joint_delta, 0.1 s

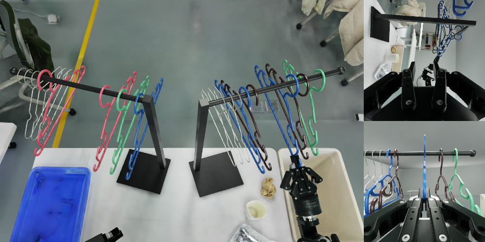R joints -1 -41 76 89 59 36 -8, 447 -358 457, 90 21 37, 24 -97 -2, 6. L joints 30 51 -72 -109 -123 32 37, 238 190 337, 58 -81 -5, 9 0 100, 39. Camera 159 -25 1223, 48 2 -88, 2 -100 -1

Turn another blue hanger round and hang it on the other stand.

R531526482456491508485494 L500500500500500500500502
